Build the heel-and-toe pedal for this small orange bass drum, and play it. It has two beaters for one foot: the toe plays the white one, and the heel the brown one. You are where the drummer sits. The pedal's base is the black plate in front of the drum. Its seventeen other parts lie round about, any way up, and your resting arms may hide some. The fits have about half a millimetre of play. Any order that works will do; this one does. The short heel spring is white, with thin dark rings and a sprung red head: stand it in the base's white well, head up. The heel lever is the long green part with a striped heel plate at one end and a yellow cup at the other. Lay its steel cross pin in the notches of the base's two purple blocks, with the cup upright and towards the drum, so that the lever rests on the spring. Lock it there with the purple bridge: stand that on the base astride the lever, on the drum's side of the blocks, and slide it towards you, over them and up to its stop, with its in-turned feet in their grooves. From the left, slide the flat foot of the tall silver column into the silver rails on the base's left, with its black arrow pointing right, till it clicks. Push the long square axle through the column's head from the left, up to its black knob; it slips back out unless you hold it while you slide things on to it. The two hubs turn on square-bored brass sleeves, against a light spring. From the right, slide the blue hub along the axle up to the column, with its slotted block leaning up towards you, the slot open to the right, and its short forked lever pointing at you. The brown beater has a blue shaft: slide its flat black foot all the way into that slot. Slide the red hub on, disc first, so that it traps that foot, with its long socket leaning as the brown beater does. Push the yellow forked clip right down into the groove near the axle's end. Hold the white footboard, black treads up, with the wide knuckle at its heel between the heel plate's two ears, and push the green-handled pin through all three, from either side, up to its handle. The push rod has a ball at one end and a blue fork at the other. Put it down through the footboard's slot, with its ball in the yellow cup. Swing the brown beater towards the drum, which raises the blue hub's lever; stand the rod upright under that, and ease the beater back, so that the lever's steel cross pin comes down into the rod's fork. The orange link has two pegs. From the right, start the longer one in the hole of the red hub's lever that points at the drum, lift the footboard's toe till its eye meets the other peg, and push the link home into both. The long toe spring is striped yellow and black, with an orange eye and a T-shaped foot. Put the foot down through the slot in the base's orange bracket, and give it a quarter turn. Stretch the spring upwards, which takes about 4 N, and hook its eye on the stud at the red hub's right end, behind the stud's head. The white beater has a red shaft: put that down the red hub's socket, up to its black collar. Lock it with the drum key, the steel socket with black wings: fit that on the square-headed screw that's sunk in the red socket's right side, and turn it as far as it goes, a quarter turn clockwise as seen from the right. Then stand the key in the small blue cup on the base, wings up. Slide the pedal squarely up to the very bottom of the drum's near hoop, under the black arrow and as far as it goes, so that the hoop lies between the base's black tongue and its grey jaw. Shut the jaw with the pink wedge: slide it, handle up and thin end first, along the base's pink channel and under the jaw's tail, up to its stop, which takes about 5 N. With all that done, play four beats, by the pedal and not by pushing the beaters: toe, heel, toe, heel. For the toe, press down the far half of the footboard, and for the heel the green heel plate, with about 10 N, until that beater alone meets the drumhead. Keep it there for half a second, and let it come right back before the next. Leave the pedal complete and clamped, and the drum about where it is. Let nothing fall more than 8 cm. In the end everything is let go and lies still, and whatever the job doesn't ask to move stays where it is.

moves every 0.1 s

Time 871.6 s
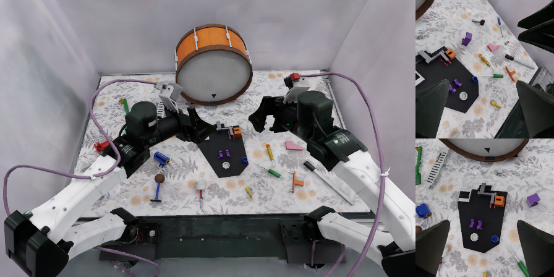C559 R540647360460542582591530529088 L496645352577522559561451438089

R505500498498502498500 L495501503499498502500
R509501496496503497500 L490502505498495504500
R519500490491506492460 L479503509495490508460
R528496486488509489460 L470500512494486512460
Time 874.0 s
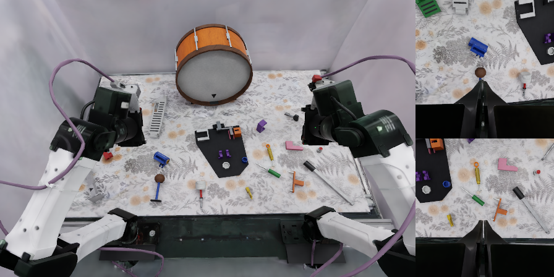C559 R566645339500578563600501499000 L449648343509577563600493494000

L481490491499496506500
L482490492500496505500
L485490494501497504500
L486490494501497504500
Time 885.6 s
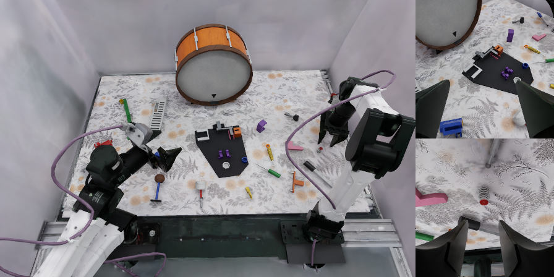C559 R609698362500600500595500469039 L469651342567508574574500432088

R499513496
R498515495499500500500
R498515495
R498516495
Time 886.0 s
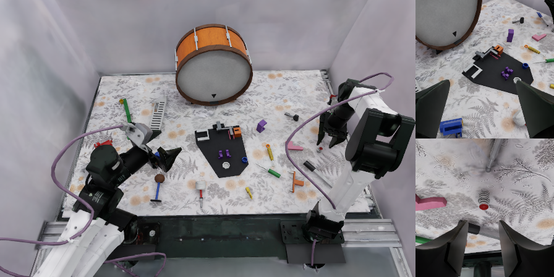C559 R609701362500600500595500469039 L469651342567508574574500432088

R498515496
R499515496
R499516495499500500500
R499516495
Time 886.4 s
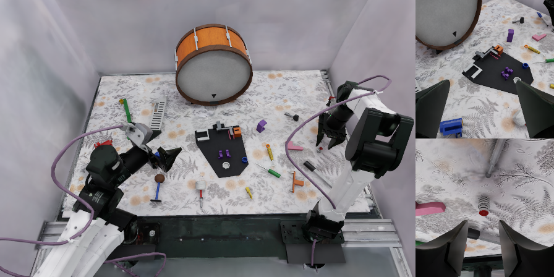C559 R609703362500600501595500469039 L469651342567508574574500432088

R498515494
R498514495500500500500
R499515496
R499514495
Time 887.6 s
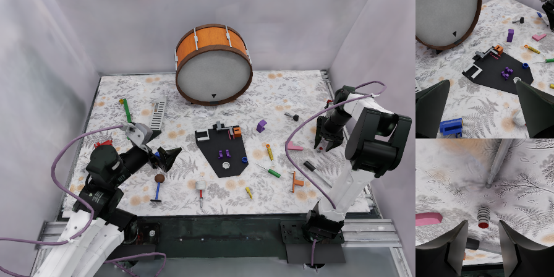C559 R609708362501600503595500469039 L469651342567508574574500432088

R498506494
R499503496
hold
hold
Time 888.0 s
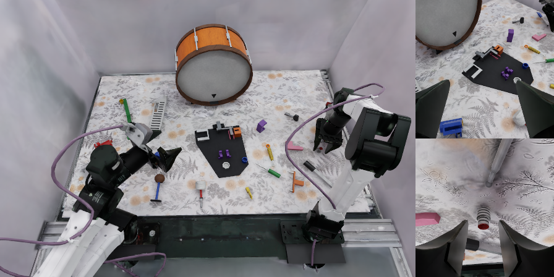C559 R609710360500600501595500469039 L469651342567508574574500432088

hold
R500500500500500499462
R500500500500500499462
R500500500500500499476
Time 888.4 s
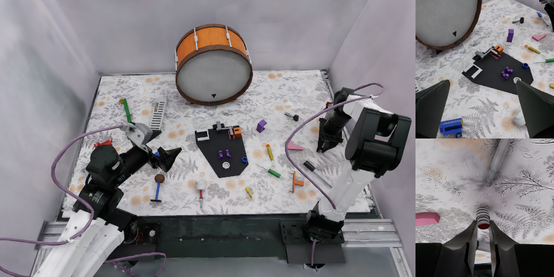C559 R609709360501600501595500469014 L469651342567508574574500432088

R500501500500500500488
R500501500500500500488
R500501500500500500488
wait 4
R500496500
R500491500
R499481500
R498470501
R487461503500495500490
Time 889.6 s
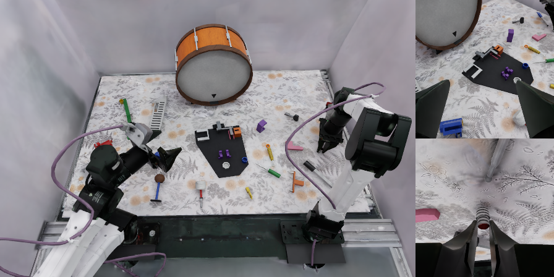C559 R608708360500600499595500469014 L469651342567508574574500432088

R477455507502490500490
R463457506502485500490
R455459504502481500490
R456463503502481500490
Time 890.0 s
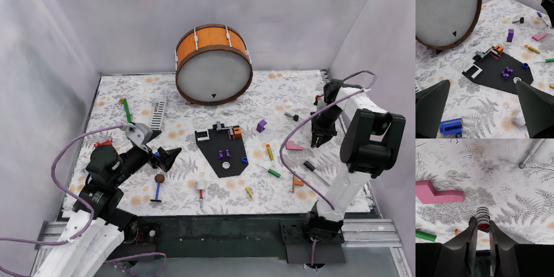C559 R598700362500600498598500482014 L469651342567508574574500432088

R457469504502482500490
R457474504502482500490
R456477505503482500490
R454479505503482500490
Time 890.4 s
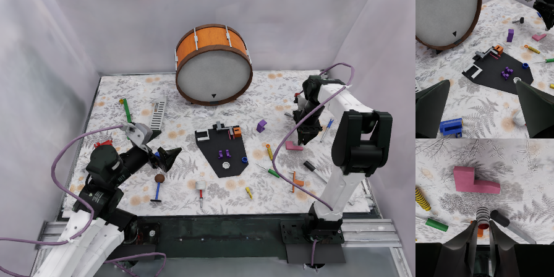C559 R585698363500600497600500501014 L469651342567508574574500432088

R454481505503483500490
R454482505503483501490
R468485503503488501490
R467488500502488501490
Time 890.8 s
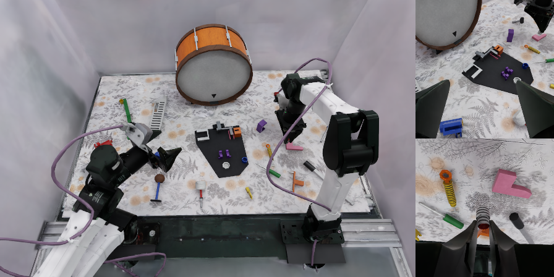C559 R572696364501600499599500517014 L469651342567508574574500432088

R465490498501487501490
R456490497501485501490
R463490498501487501490
R464492496501487501490
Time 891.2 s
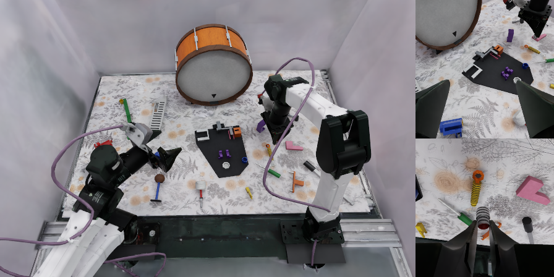C559 R560695362500600500595500530014 L469651342567508574574500432088

R465494493500488500490
R459495491500485500490
R465495493500488500490
R465494491500487500490
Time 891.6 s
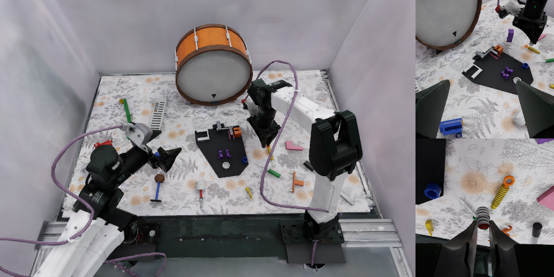C559 R549696359501600500590500543014 L469651342567508573574500432088

R466494490500488501490
R460494487500486501490
R467493490500489501490
R465496488500488500490
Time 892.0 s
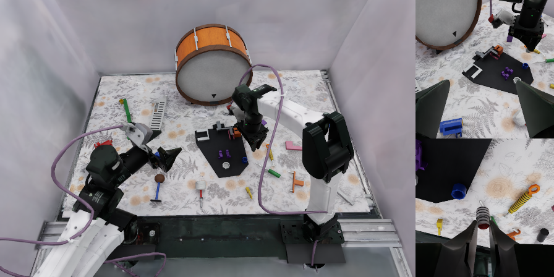C559 R540696356501600500585500553014 L469651342567508573574500432088

R466498488500488500490
R461500485500486500490
R456503483500484501490
R457504485500484501490
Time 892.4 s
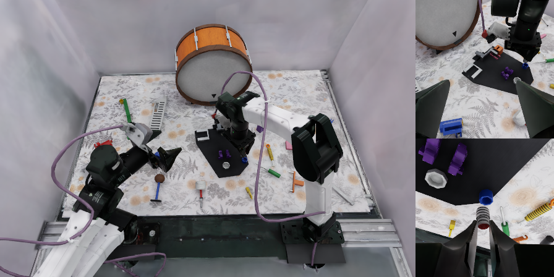C559 R528699351502600498576500565014 L469651342567508573574500432088

R463505490501487501490
R471503496501490502490
R475501497502492502490
R478499498502493503490
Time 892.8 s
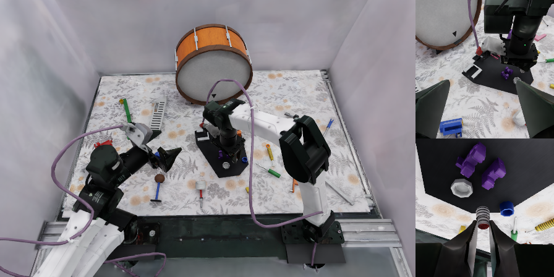C559 R521702347503600498569500572014 L469651342567508573574500432088

R478498498502493503490
R480498498502493503490
R481498499502494503490
R483498499502494502490
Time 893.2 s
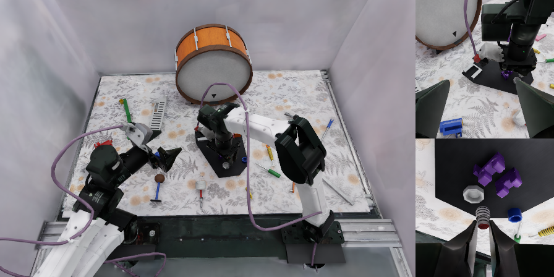C559 R518703346503600498566500575014 L469651342567508573574500432088

R486496501502496502490
R486496501501496502490
R486496500501496503490
R486496500501495503490
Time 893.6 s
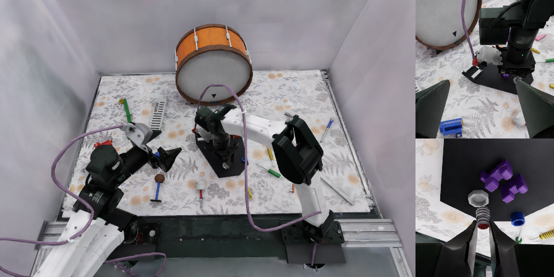C559 R516704345503600498565500576014 L469651342567508573574500432088

R487496499501496502490
R489495500501496502490
R490495501501497502490
R492494502502498503490
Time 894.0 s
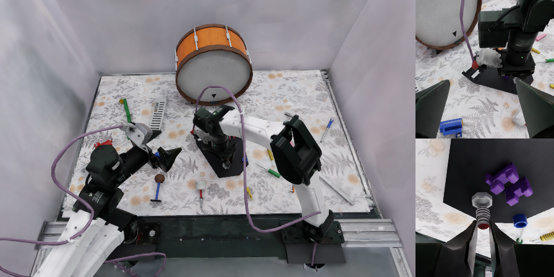C559 R515705345503600498563500578014 L469651342567508573574500432088

R492493502502498503490
R492494501501498502490
R494494501
R496496500
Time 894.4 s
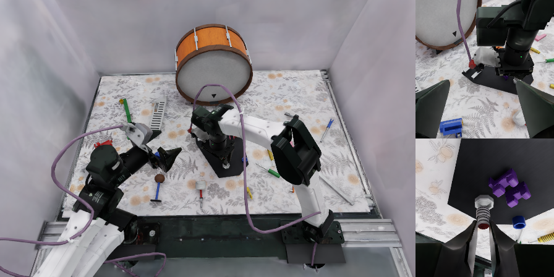C559 R512703346500600500562500579014 L469651342567508573574500432088

R501500498
R503501497
R503501497
R503501497
R503501498
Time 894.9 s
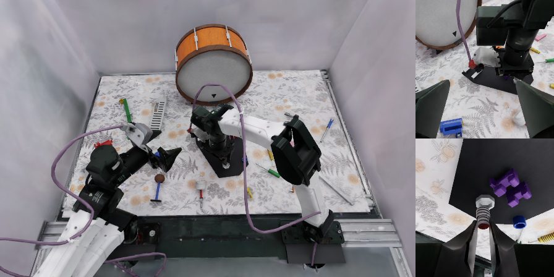C559 R512703346500600500562500579013 L469651342567508573574500432088

R503501498
R502501499
R502501499
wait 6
R502504500502500499490
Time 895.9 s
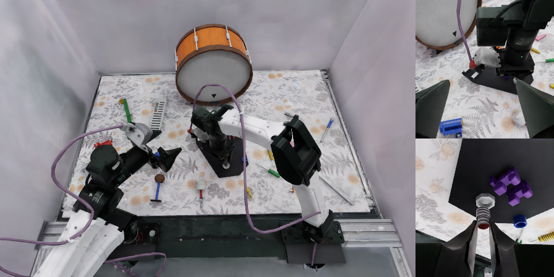C559 R513703345501600499562500579013 L469651342567508573574500432088

R502506501503501499490
R501507503504501499490
R497506505504501500490
R495503507505500501490
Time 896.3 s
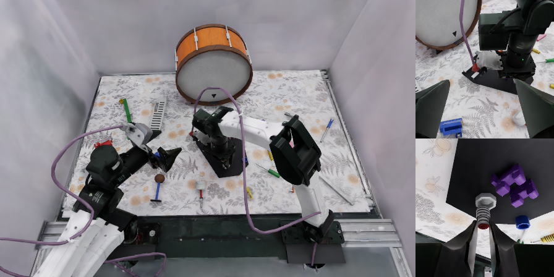C559 R514705344502600498562500579013 L469651342567508573574500432088

R495502507505500501490
R497502506504500500490
R497501506504501500490
R497500505504501500490
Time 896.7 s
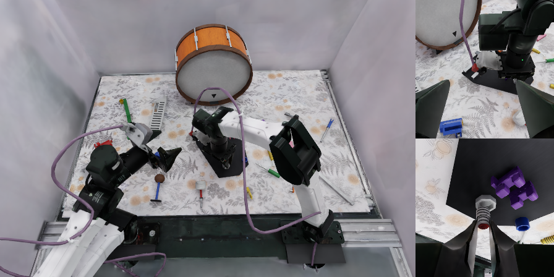C559 R514705344502600498562500579013 L469651342567508573574500432088

R497500505504501500490
R497500505504500500490
R498500503
R499500502
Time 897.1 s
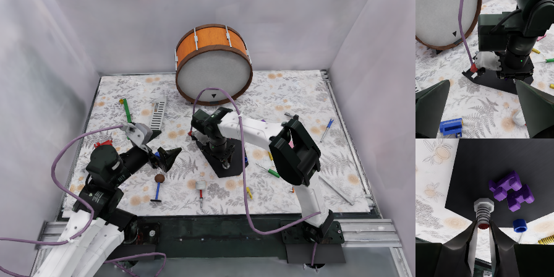C559 R513706345502600501561498579013 L469651342567508573574500432088

hold
hold
hold
hold
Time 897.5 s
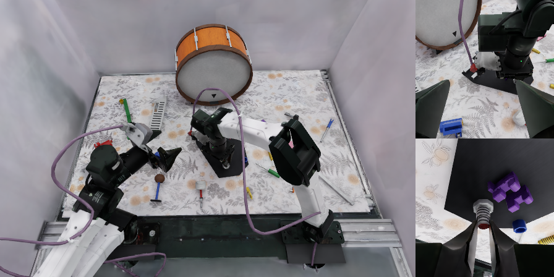C559 R513706346502600502561497579013 L469651342567508573574500432088

R500500500
R501500501
R501501501
R501502501500501500490
R501502502
R500502502
R500502502
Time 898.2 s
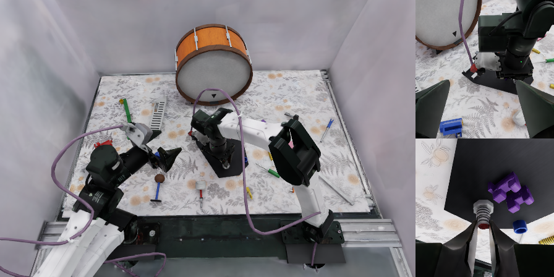C559 R513706345502600502562497579013 L469651342567508573574500432088

R501503502
R501505501
R501507501
R501507501
